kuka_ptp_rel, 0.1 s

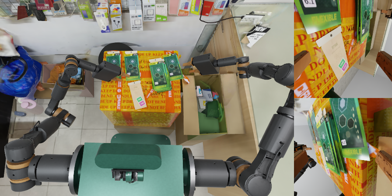R joints 20 67 92 78 51 56 -51, 533 -265 73, 13 78 -62, -10 -61 -79, 71. L joints -122 -89 123 -110 -59 91 -59, 457 90 78, -1 -79 -61, -2 -61 79, 72. Camera 30 -41 1020, 32 0 -95, 3 -100 1

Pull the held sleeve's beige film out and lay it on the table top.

END
